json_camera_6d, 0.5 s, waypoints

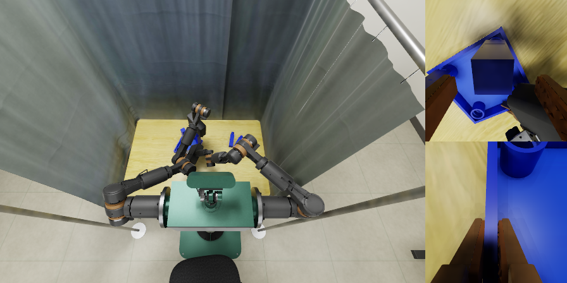R -193 99 1320, -62 13 77, 37 -82 44, 6. L -101 -56 1255, -2 47 88, 63 69 -36, 50. Camera 1233, 1 -48 -88
{"right": {"position": [-0.193, 0.099, 1.320], "rotation": [-0.688, -0.564, -0.457, 0.373, -0.815, 0.443], "gripper": 0.006}, "left": {"position": [-0.101, -0.056, 1.255], "rotation": [0.779, -0.546, 0.309, 0.627, 0.692, -0.357], "gripper": 0.050}}

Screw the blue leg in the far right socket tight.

{"right": {"position": [-0.193, 0.099, 1.320], "rotation": [-0.689, -0.562, -0.458, 0.372, -0.816, 0.442], "gripper": 0.000}, "left": {"position": [-0.101, -0.039, 1.284], "rotation": [0.780, -0.547, 0.304, 0.625, 0.692, -0.360], "gripper": 0.042}}
